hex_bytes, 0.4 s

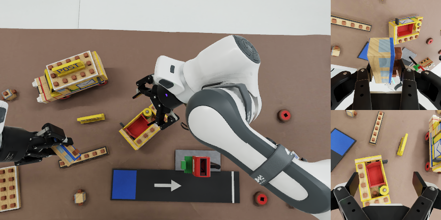R -54 623 94, -63 74 -24, -47 -13 87, 87. L -261 588 -9, 46 89 -5, 74 -35 57, 44. Camera 878, 2 99 15, 100 -2 0

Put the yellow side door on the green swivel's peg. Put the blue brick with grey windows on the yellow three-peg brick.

A1F7D876576D98E8600107EE93789D6DA72F9A2F56
